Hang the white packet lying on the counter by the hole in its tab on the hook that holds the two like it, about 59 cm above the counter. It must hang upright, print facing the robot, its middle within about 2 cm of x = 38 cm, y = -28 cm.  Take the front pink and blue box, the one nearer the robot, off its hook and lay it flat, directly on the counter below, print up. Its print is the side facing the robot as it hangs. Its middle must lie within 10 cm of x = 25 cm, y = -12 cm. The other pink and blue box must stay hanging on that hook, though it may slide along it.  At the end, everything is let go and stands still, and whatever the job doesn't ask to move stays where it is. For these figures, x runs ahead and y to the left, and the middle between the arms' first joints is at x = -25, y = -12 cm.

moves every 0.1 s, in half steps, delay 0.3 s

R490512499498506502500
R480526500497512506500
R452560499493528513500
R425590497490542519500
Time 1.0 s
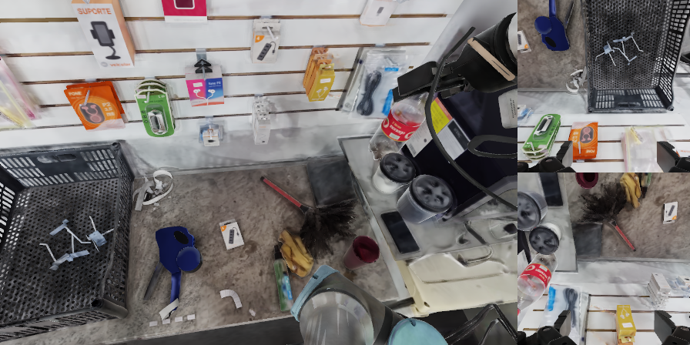C557 R576577342491587549402500482087 L398578316492588548401499484087

R399624494487560527500
R379648494483572532500
R367666491481582536500
R361676491480588538500
R359682491478594538500
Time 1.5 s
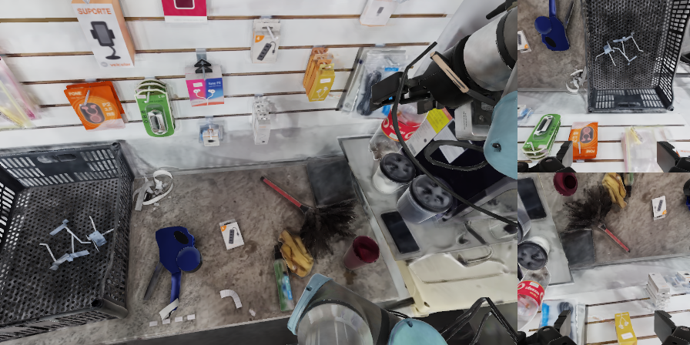C557 R568587342492588546400492498087 L398578316492588548401499484087

R356686490478598538500
R358688489478602538500
R360688489478604538500
R364692489478610538500
R366694489475614537500
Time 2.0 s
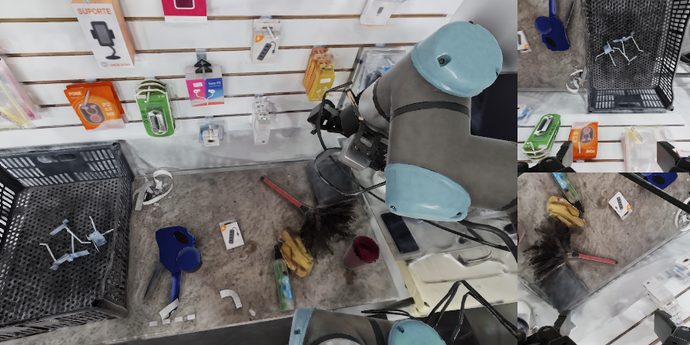C557 R548612341494592539413476544087 L398578316492588548401499484087

R370694488475618535500
R374696488475624535500
R380692489475626533500
R388690489477628530500
R397686490476630526500
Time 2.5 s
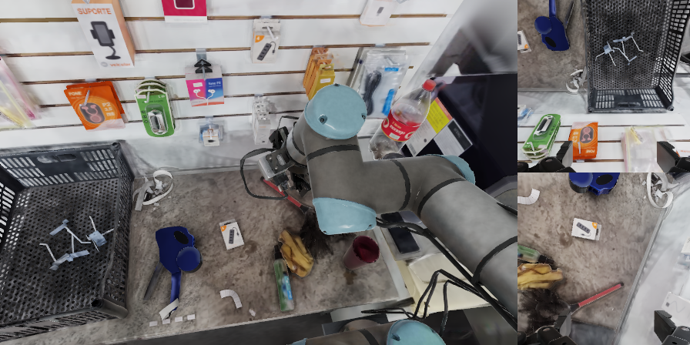C557 R528641340496595530458471586087 L398578316492588548401499484087

R405680489476632524500
R417674492476634522500
R423666493478634520500
R435662494477634516500
R441660496477632512500
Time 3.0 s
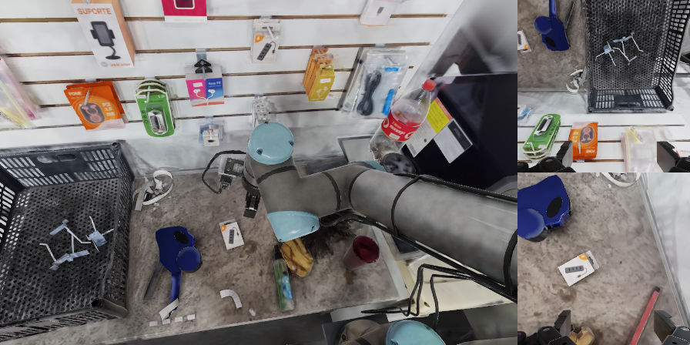C557 R511669339497598520525481595087 L398578316492588548401499484087

R451658495477616508500
R459656496476602504500
R470634497478576502500
R478612498482554500500
R486576499488534501500
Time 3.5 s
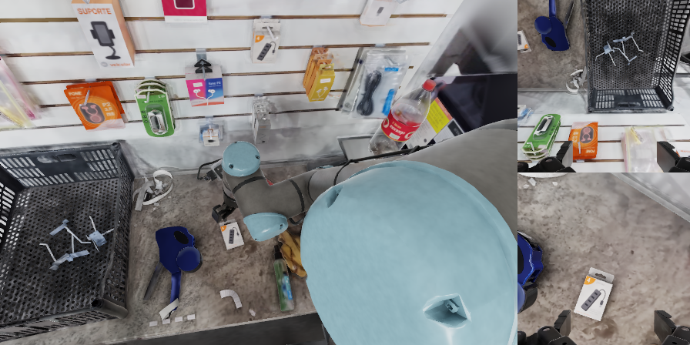C557 R502691338499599510577494564087 L398578316492588548401499484087

R492546499492518501500
R496526500496510500500
R498512500
R498506502
hold
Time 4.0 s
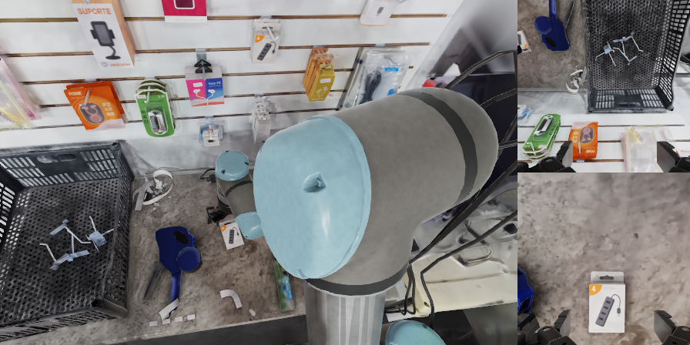C557 R498708338500600500594500535087 L398578316492588548401499484087

hold
hold
hold
hold
hold
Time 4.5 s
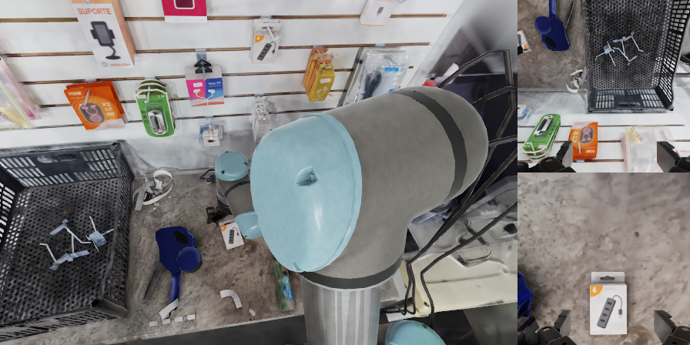C557 R498709338500600500594500533087 L398578316492588548401499484087

R500518500
R500536500
R498572502500498500493
R496602504500498500493
R496612504500498500487
R496612504500498500487
R498590502500498500490
R498566500500498500491
R498542500500500500489
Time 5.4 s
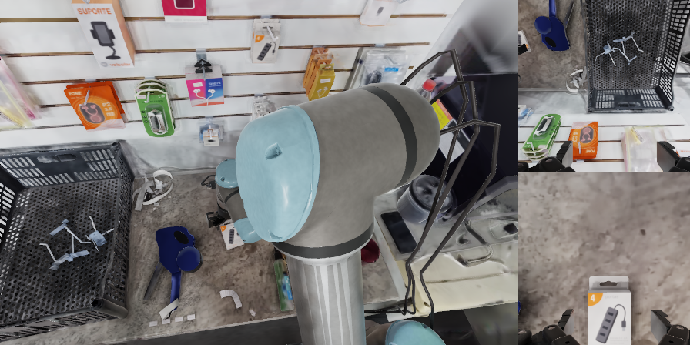C557 R498720338500600500594500534081 L398578316492588548401499484087

R500526500500500500491
R500512498500500500460
R500504498500500500460
R500500498500500500460
R500498498500500500460
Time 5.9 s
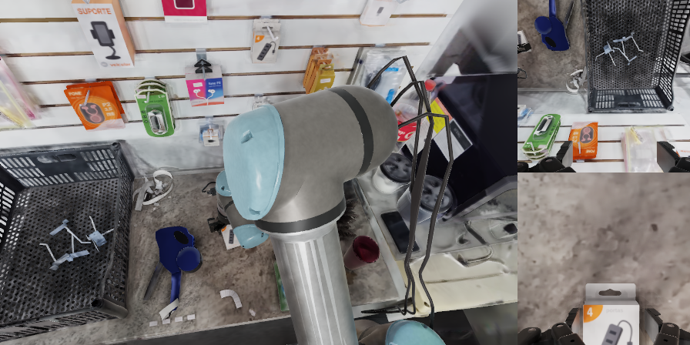C557 R498730339500600500594500534069 L398578316492588548401499484087

R500500498500500500460
R500500498500500500460
R500482500504500500460
R500466502508500501490
R505418506518502502490
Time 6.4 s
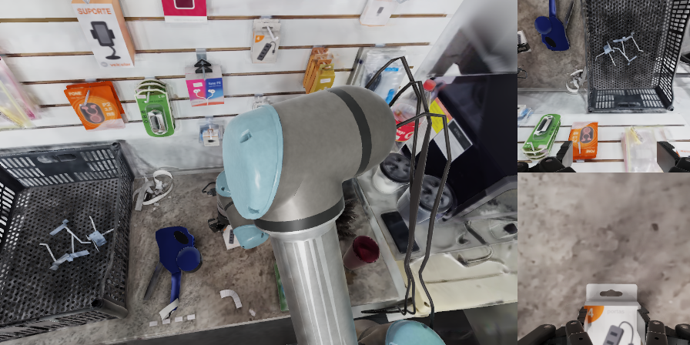C557 R498730339500600500594500534053 L398578316492588548401499484087

R507376511527504505490
R514332519537506507490
R518302524543508508490
R527282534547508510490
R534272539549508511490
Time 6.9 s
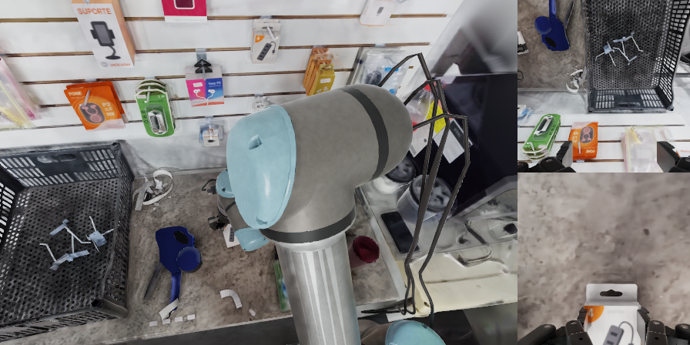C557 R498722339499600506594499533053 L398578316492588548401499484087

R540268544551510511490
R547268550551510513490
R552270555551510513490
R556272559551508513490
R558274563551508513490
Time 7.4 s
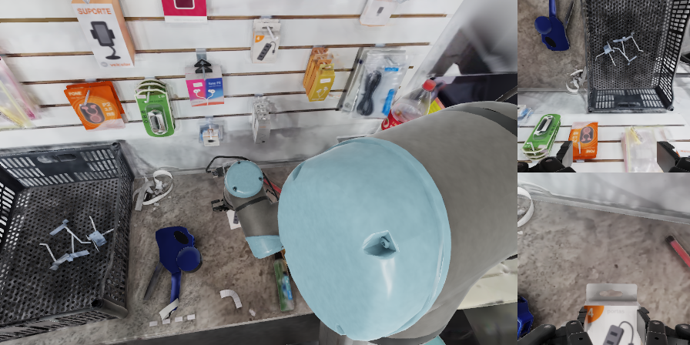C557 R502690344495596529596496529053 L398578316492588548401499484087

R561274567554508515490
R561274571556508515490
R561272571556508517490
R557270573558506519490
R553268571560506518490
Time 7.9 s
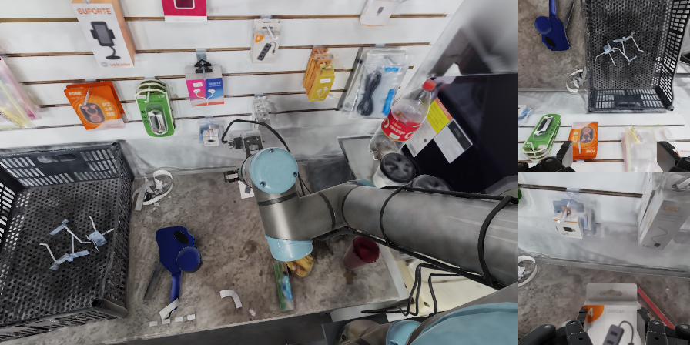C557 R510656353490584554597496523053 L398578316492588548401499484087

R545276568562504518490
R536282563562504516490
R527322550551502513490
R518356538543500510490
R510404525529500505490
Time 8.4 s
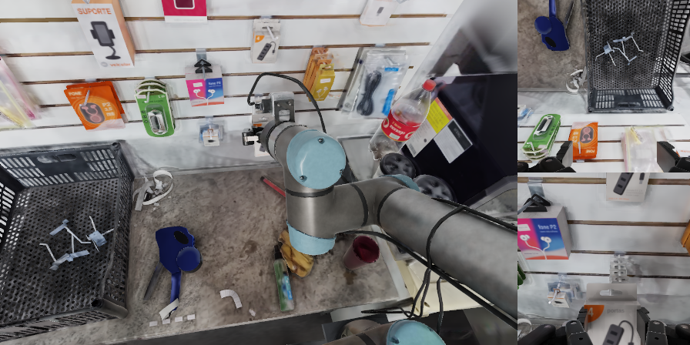C557 R518623364485563576598499519053 L398578316492588548401499484087

R507440515518500502490
R505466508510500501490
R502482504
R502490502
R500492502
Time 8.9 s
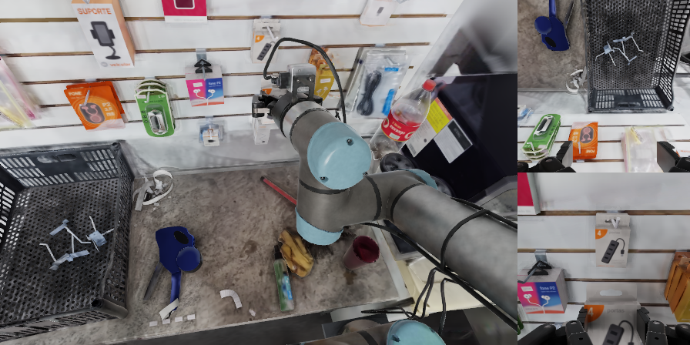C557 R520604369483546587598500519053 L398578316492588548401499484087

R500494502
R500496502
hold
hold
hold
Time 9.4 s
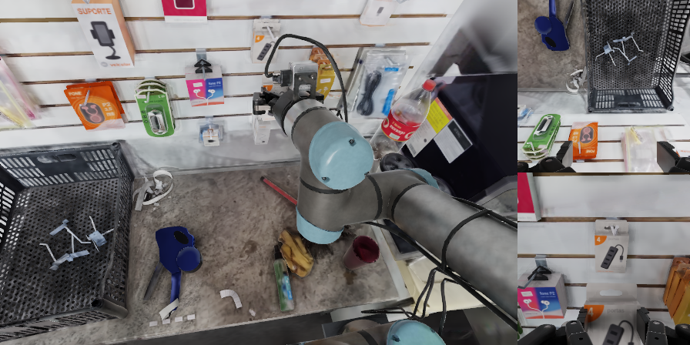C557 R520602370483544588598500519053 L398578316492588548401499484087

hold
R501480508
R502458518496500500490
R503424532494500501490
R504398542492500501490
R503398548492500501490
R501406550492500499490
R497440549
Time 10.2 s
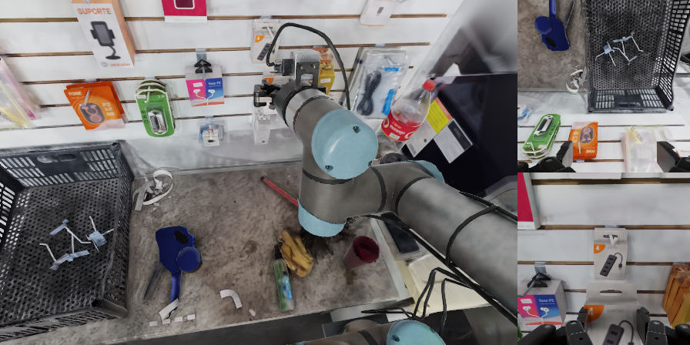C557 R520597372483545588598500519053 L398578316492588548401499484087

R494468547
R494494541
R493510535500500500490
R493520531504500502490
R493524529510500503490
